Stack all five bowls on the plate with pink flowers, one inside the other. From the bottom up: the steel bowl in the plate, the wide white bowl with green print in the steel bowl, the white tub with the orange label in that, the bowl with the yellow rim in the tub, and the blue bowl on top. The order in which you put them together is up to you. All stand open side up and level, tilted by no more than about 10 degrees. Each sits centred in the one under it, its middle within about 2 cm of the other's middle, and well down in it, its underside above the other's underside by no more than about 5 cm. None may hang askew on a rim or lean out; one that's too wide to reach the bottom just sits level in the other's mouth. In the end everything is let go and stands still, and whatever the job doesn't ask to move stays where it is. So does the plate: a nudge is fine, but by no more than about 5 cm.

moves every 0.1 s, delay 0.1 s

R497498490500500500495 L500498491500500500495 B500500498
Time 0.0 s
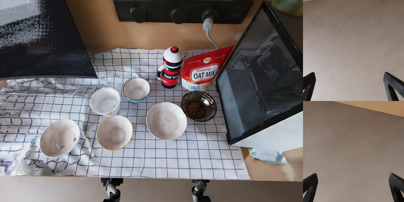C562 R573764269515567573597476502089e563711150 L431768263486569571598518502089e444712147

R494496481500500500495 L500495483500500500494
R490495462499500500485 L499494467500500500482
R486498448498500501488 L496496452499499501486
R483495440499500501481e490514441 L496489447498499501479e500510447
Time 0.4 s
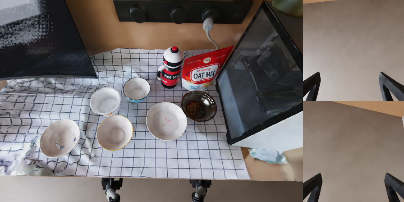C562 R570759258515565574597476502072e563714139 L432763254486567573598518502069e443714138

R484494439498500500488e486510440 L497482448498500500486e502507449
R491480448498500500482 L499467461500501500482
R494467458499500501489 L500458469499500500490
R499454471500500500486 L501451480500500500488
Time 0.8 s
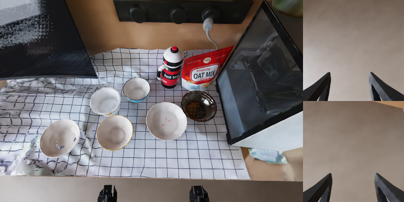C562 R565750237515566573597476502047e563715121 L431750237485569571598518503044e443715122

R498451479500500500492 L501451485501501500493
R499462486500500500491 L501464489500501500492
R504469490 L502473490
R502479496 L502483495
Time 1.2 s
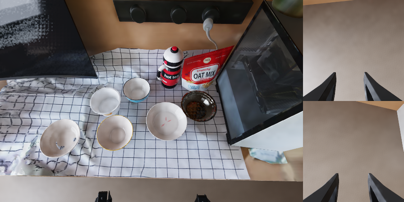C562 R565736230515567573597476502034e571709117 L431735233485568572598519503033e442712119

R502489499 L501490498
R500496500 L500498498
R500498500
hold
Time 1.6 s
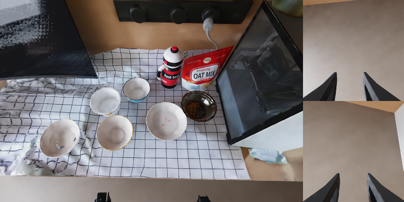C562 R565733230515567573597475502034e574704117 L431733232485568572598519503033e442708118

hold
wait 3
R501492500e501491499 L500492500e500492500
R500485499e501484499 L500485500e500485500
R501479500e501479500 L500479501e500480500
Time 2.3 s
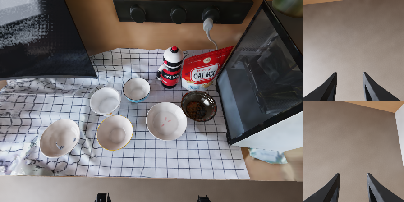C562 R565732230515567573597476502034e574702117 L432731232485569571598518502033e442706118

R501478500e501478500 L500478501e500479500
R500478500e501478500 L500478501e500478500
R500478500e500478500 L500478500e500478500
R500478500e500478500 L500478500e500478500
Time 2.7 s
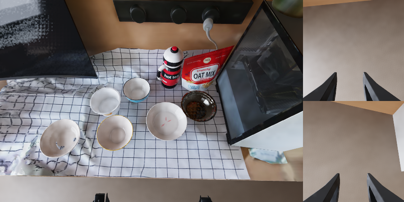C562 R565724230515566573597476502034e574694117 L432724232485569571598518502033e442698118

R500478500e500478500 L500478501e500478500
R500478500e500478500 L500477501e500478500
R500479500e500478500 L500478500e500478500
R500479500e500479500 L500478500e500479500
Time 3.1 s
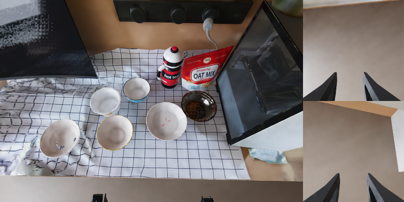C562 R565717230515566573597476502034e574688117 L432717232486569571598518502033e442692118

R500478500e500479500 L500478501e500479500
R500478500e500478500 L500478501e500478500
R500479500e500478500 L500477501e500478500
R500478500e500478500 L500478500e500478500
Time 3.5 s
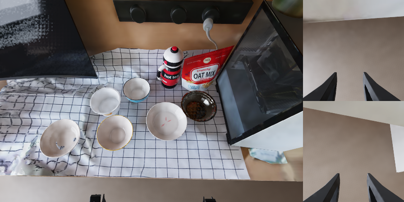C562 R565711230515566573597476502034e574681117 L432710232486568571598518502033e442685118

R500478500e500478500 L500478501e500478500
R500478500e500478500 L500478501e500478500
R500478500e500478500 L500478501e500478500
R500478500e500478500 L500478500e500479500
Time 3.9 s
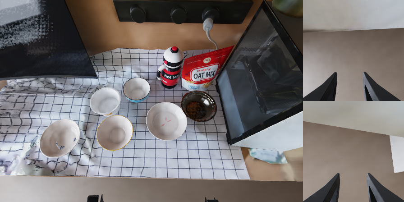C562 R565703230515566573597476502034e574674117 L432703232486568571598518502033e442678118

R500478500e500479500 L500478500e500479500
R500479500e500478500 L500478501e500479500
R500479500e500478500 L500478501e500478500
R500478500e500478500 L500478501e500478500
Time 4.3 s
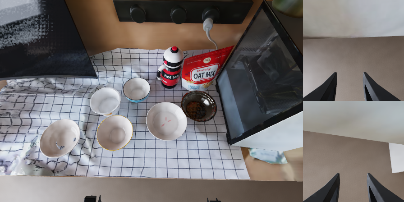C562 R565697230515566573597476502034e574667117 L432696232486568571598518502033e442671118

R500478500e500478500 L500478500e500478500
R500478500e500478500 L500478500e500478500
R500478500e500478500 L500478501e500478500
R500478500e500478500 L500478501e500478500
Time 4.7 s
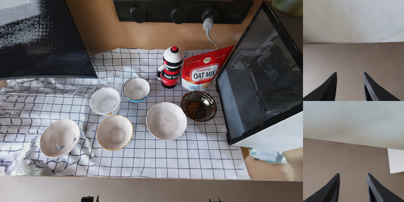C562 R565689230515566573597476502034e574660117 L432689232486568571598518502033e442664118

R500478500e500479500 L500479501e500479500
R500478500e500479500 L500478500e500479500
R500479500e500479500 L500478500e500479500
R500479500e500478500 L500478501e500478500
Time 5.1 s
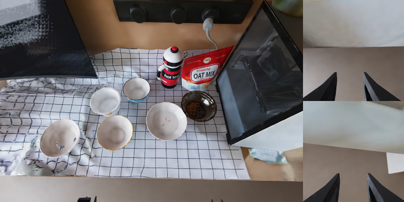C562 R565683230515566573597476502034e574653117 L432682232486568571598518502033e442657118

R500478500e500478500 L500478501e500478500
R500478500e500478500 L500478501e500478500
R500478500e500478500 L500478500e500478500
R500478500e500478500 L500478500e500478500
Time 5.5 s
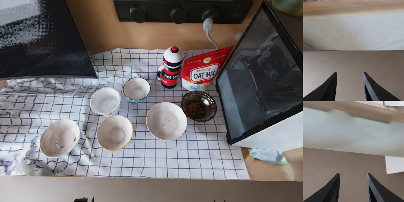C562 R565676230515566573597476502034e574646117 L432675232486568571598518502033e442650118

R500478500e500478500 L500478501e500478500
R500478500e500478500 L500478501e500478500
R500478500e500478500 L500478500e500479500
R500478500e500479500 L500479500e500479500
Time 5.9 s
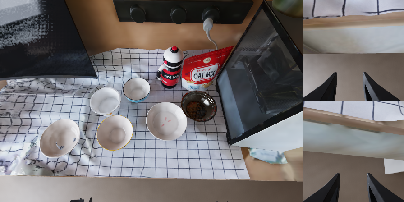C562 R565668230515566573597476502034e574639117 L432668232486568571598518502033e442643118

R500479500e500479500 L500478501e500479500
R500479500e500478500 L500478501e500478500
R500478500e500478500 L500478501e500478500
R499478500e500478500 L500478500e500478500
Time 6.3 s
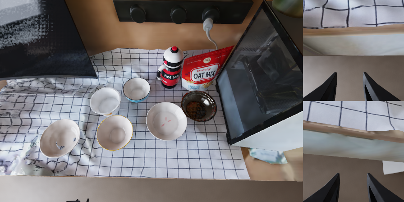C562 R565662230515566573597476502034e574632117 L432661232486568571598518502033e442636118

R500478500e500478500 L500478500e500478500
R500478500e500478500 L500478501e500478500
R500478500e500478500 L500478501e500478500
R500478500e500478500 L500478500e500479500
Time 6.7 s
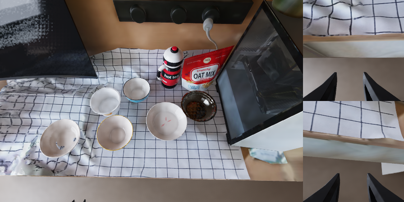C562 R565654230515566573597476502034e574625117 L432654232486568571598518502033e442629118

R500478500e500479500 L500478500e500479500
R500479500e500479500 L500478501e500479500
R500479500e500478500 L500478501e500478500
R500478500e500478500 L500478501e500478500
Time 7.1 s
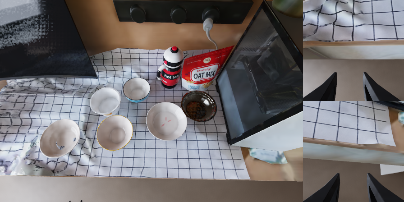C562 R565648230515566573597476502034e574618117 L432647232486568571598518502033e442622118

R499478500e500478500 L500478500e500478500
R500478500e500478500 L500478500e500478500
R500478500e500478500 L500478501e500478500
R500478500e500478500 L500478501e500478500
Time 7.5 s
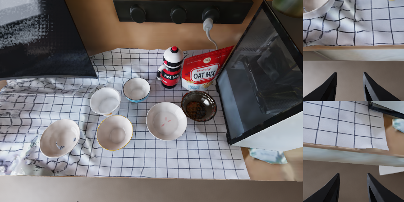C562 R565641230515566573597476502034e574611117 L432640232486568571598518502033e442615118

R500478500e500478500 L500478500e500479500
R500478500e500479500 L500479500e500479500
R500485500e500485500 L500484501e500485500
R500492500e500491500 L500491501e500491500
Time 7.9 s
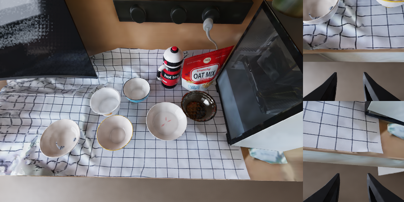C562 R565634230515566573597476502034e574605117 L432634232486568571598518502033e442610118

R500496500e500496500 L500497500e500496500
R500498500e500497500 Le500497500
Re500498500 L499498501e500498500
R500498500e500498500 L499498501e500498500
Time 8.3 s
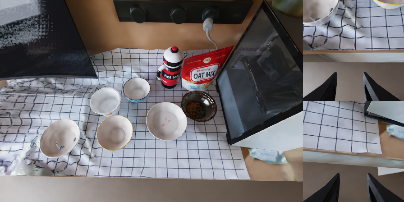C562 R565634230515566573597476502034e574604117 L432633232486569571598518502033e442608118

R500498500
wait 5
B504502500
B509504500
B514506500
B517507500
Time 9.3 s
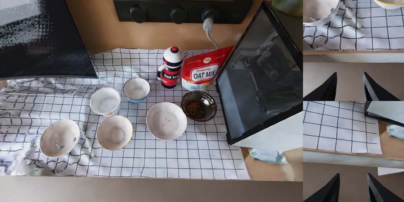C562 R565634231515567573597476502034e574604118 L431633233486569571598518502033e441608119

B518508500
B518508500
B518508500
B518508500
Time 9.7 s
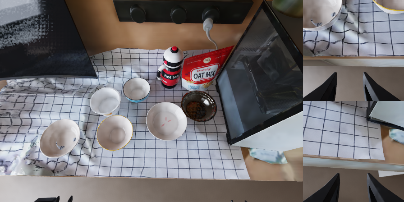C562 R563634236515567573597476502034e572604122 L429633238486568571598518502033e439608124

B518508500
B518509500
B517509500
B517509500
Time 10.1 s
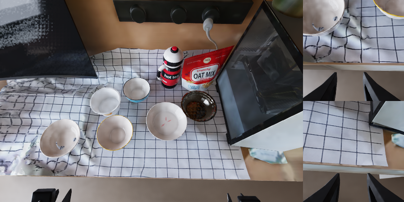C562 R560634240515567573597476502034e570604127 L427633242486568571598518502033e437608128

B517508500
B518508500
B518508500
B518508500
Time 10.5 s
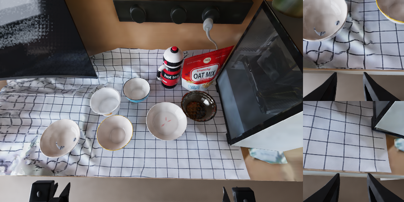C562 R558634244515567573597476502034e568604131 L425633247486568571598518502033e435608133

B518508500
B518508500
B518508500
B518508500
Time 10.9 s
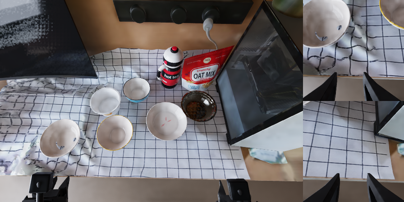C562 R556634249515567573597476502034e566604136 L423633251486568571598518502033e433608137

B518508500
B518508500
B518508500
B518509500
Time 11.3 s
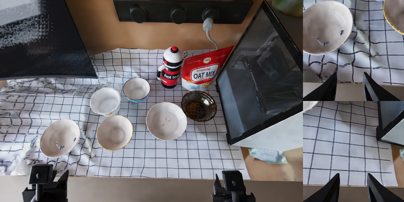C562 R554634254515567573597476502034e564604140 L421633256486568571598518502033e431608142

B517509500
B517509500
B517508500
B518508500
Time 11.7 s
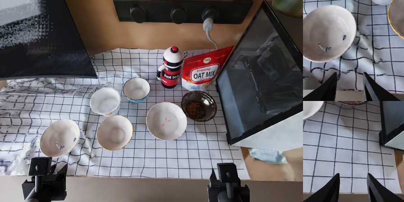C562 R552634258515567573597476502034e561604145 L419633260486568571598518502033e429608146

B518508500
B518508500
B518508500
B518508500
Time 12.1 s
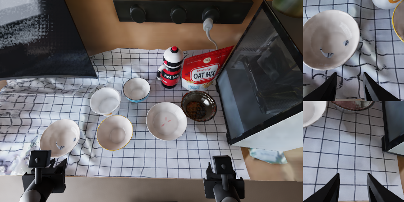C562 R550634263515567573597476502034e559604149 L417633265486568571598518502033e427608151

B518508500
B518508500
B518508500
B518508500
